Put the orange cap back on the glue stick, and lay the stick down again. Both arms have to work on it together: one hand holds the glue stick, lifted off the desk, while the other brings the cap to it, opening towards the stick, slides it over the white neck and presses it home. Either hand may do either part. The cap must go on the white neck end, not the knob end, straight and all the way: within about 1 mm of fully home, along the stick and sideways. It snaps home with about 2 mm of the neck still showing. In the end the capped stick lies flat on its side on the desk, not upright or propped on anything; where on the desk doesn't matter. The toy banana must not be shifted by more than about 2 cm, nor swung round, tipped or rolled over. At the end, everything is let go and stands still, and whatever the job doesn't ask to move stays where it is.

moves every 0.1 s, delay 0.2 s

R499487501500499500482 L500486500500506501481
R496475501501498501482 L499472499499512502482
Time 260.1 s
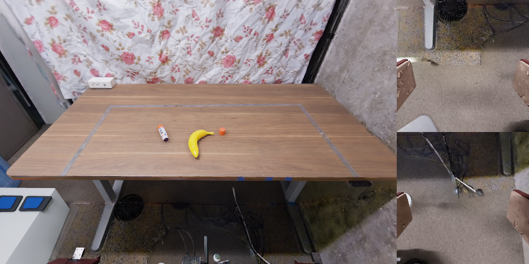C540 R600715308501587549600501496074e602640202 L391712313497585552600504499074e386639204 E500540

R495466501501497501494 L500463499499518502494
R493460501501497501500 L502458500499522502500
R490455503501496501500 L503458500499523502500
R487452503501495501500 L504458501499525503500
R483452505502494501500 L506461502499525503500
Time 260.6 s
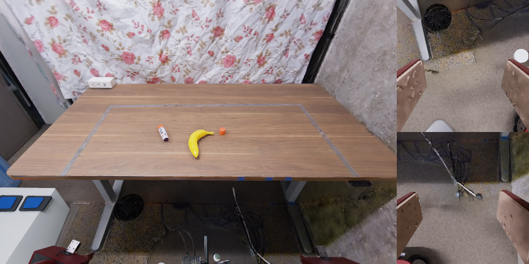C540 R598699309499587550600501501057e604640201 L393694313511586550595506469057e372636207 E500540

R480453506502494501500 L507463502499525503500
R476455507502494501500 L509464502499525503500
R474456508503494502500 L510466503498525502500
R470458508503493502500 L511467504498525502500
R468459509502493501500 L512467504499525503500
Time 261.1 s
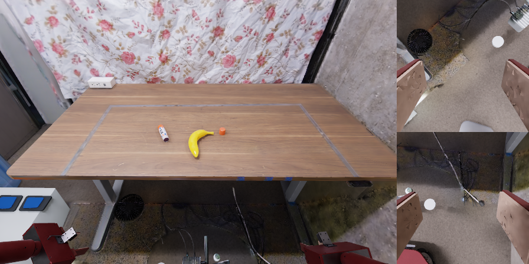C540 R590674311493585553599501512057e605640208 L399674314529588538569508428057e356627220 E500540

R465461510502493501500 L513469504500525503500
R463463510503493501500 L514470504499525502500
R461465510503493501500 L516471505499525502500
R460466511502493501500 L518472505499525503500
R458467511502492501500 L520473505499525503500
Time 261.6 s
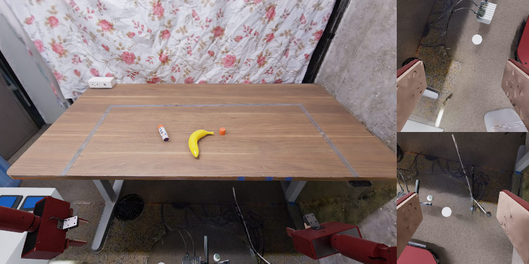C540 R573654316485582555597501524057e599640224 L407657315540590519527508404057e351618241 E500540

R457469511503492502500 L520473506499525502500
R456471510503493502500 L522474506499524502500
R455473509502493501500 L524474506499524502500
R454474509502493501500 L526475506499525502500
R454474509502494501500 L527475506499525502500
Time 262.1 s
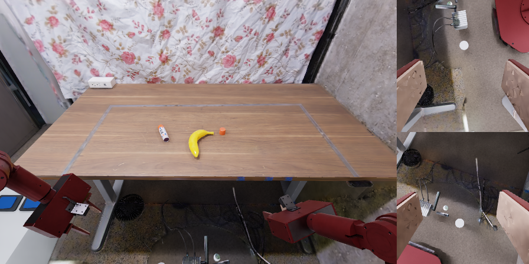C540 R551638322478579557593501536057e588636240 L419643317540592498480506402057e359608263 E500540

R455476508501494501500 L530475506499525503500
R455478507501494501500 L532475506499525503500
R462482505501495501500e470487511 L532476506499523502500
R468485503501496500500e473489506 L531478506499520501500
R474488501 L525483504499515501500
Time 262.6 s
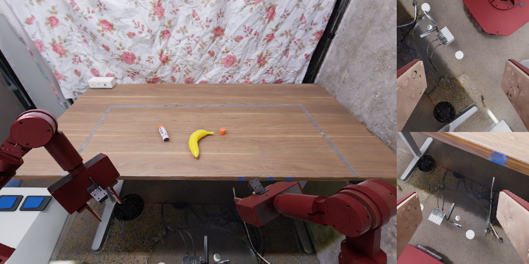C540 R529627327472577556589500545057e574629252 L435630319530593479437503423057e376595283 E500540

R479489500501498501500 L520486502500511501500
R482491500 L516489502500509501500
R483492499 L514491502500507501500
R489495499 L507495501500503501500
R496498499
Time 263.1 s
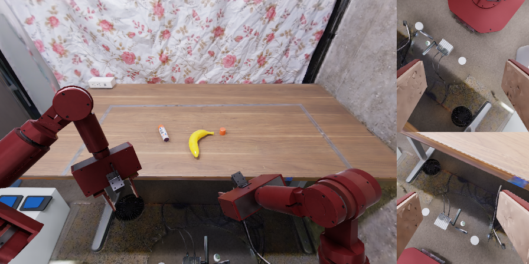C540 R518622329470577557588499548057e566625255 L447622321522593471420501441057e390584291 E500540

R498499498 L498501500
R498499498 L498502501
R498499499 L499502501
R498499499
R498499499
hold
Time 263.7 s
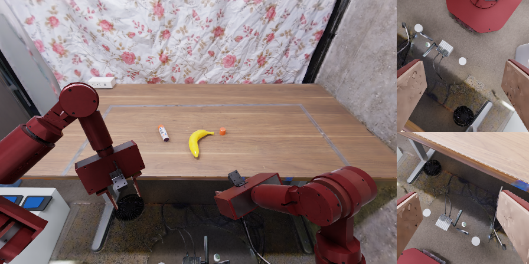C540 R517621329470576557588499548057e564624255 L448621321521593471418500442057e393583292 E500540

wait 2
B504502497
B509503495
B514505494
B517506494
B518506494
B518507494
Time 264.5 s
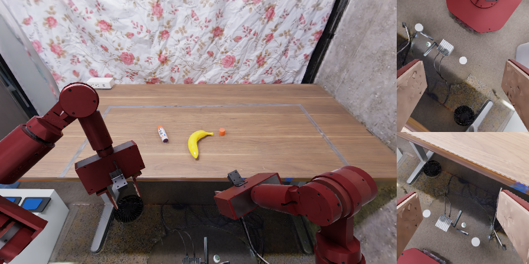C540 R521621326470576557588499548057e568624253 L452622318521593471419500442057e397583289 E500540

B518507494
B518507493
B518506493
B518506494
B518506494
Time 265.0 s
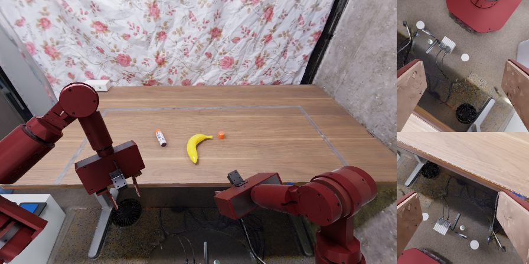C540 R519622329469576557587499549057e567625256 L451622320521593471419500441057e396583291 E500540

B518507494
B518507494
B518507493
B518506493
B518506493
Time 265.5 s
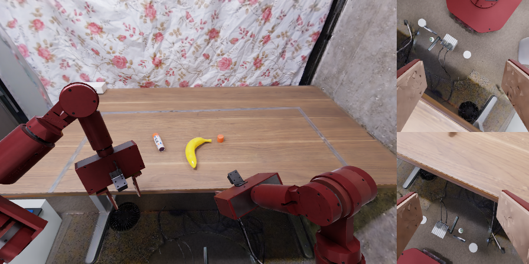C540 R523625330470576557588499548057e570629257 L454626322521593471419500442057e399587293 E500540

B518506494
B518507494
B518507494
B518507493
B518506493
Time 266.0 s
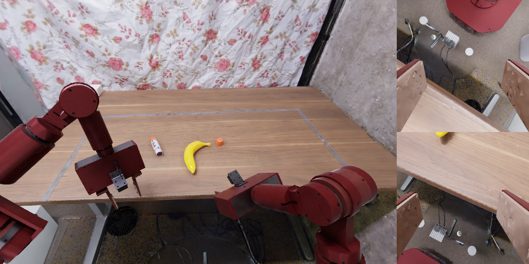C540 R522622330469576556587499549057e571625258 L454623321521593471420500441057e399584291 E500540

B518506493
B518506494
B518507494
B518507494
B518507494
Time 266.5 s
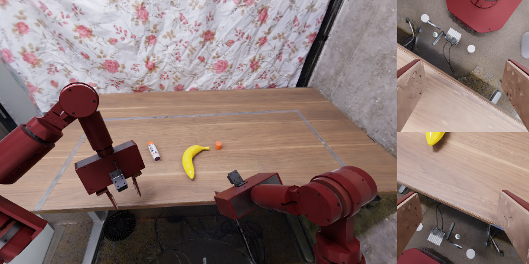C540 R520620328470576557588499548057e568624255 L452621320521593471419500442057e396582291 E500540

B518507494
B518506493
B518506493
B518506493
B518507493
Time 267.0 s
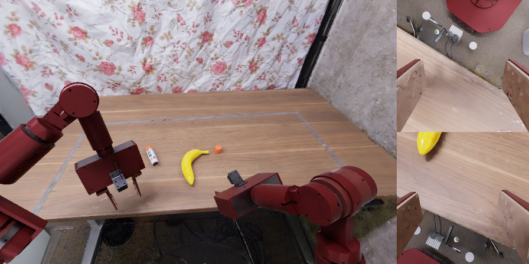C540 R522621326469576557587499549057e570624254 L454621318521593471419500441057e399583289 E500540

B518507494
B518507494
B518507494
B518506493
B518506493
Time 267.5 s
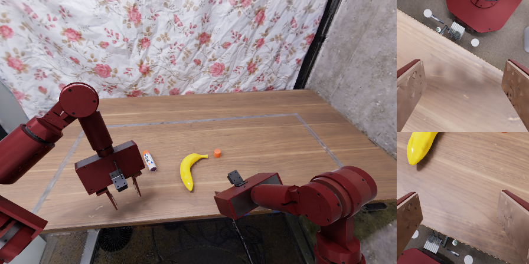C540 R520620328470576557588499548057e567624255 L451621320521593471418500442057e396582291 E500540

B518506493
B518507494
B518507494
B518507494
B518507493
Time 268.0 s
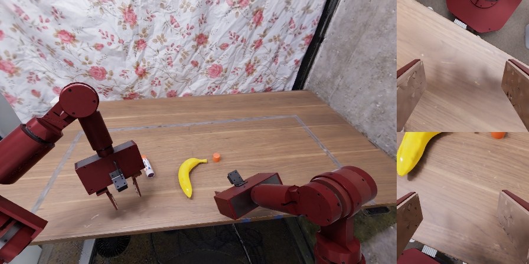C541 R519619327470576557588499548057e567622254 L451619319521593471419500442057e396581290 E500540

B518506493
B518506493
B518506494
B518507494
B518507494
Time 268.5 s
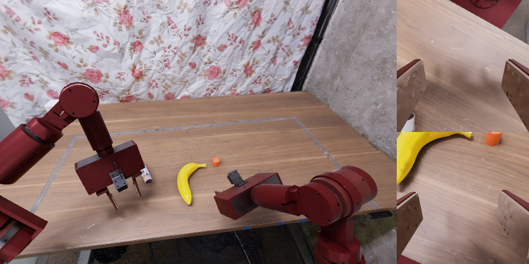C540 R524619328469576557587499548057e572622255 L456619320521593471419500442057e401581290 E500540

B518507493
B518507493
B518506494
B518506494
B518506494
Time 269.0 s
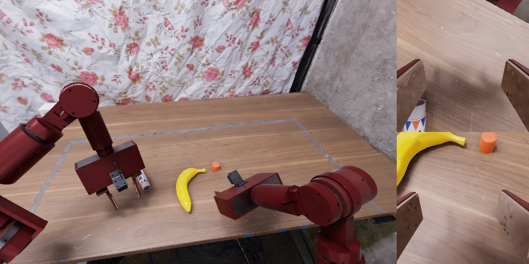C540 R520618328470576557588499547057e567622254 L452619320520593471418500443057e396580292 E500540

B518507493
B518507493
B518507493
B518507494
B518507494
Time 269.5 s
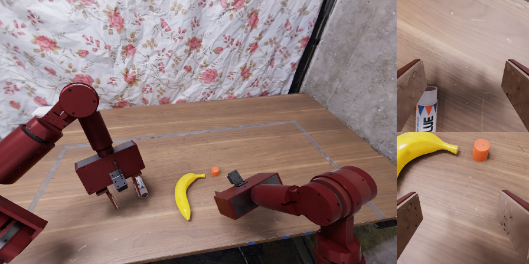C541 R519621330470576557588499548057e566624257 L451621322521593471418500442057e395583293 E500540

B518507494
B518506494
B518506493
B518506493
B518507493
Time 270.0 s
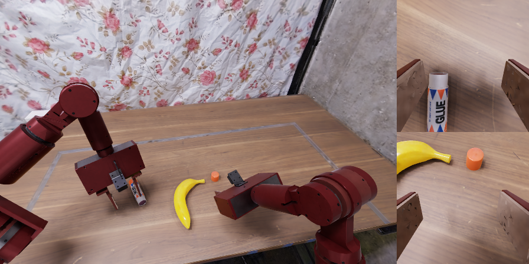C540 R517622327470576557588499548057e564625254 L448622319521593471418500442057e393584291 E500540

B518507493
B518507494
B518507494
B518506494
B518506494
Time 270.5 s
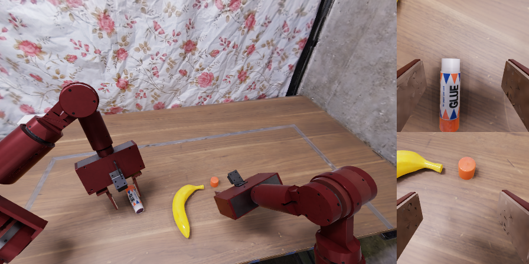C540 R521621326469576557588499548057e568624253 L452621317521593471419500442057e397582288 E500540

B513505495
B508504497
hold
hold
hold
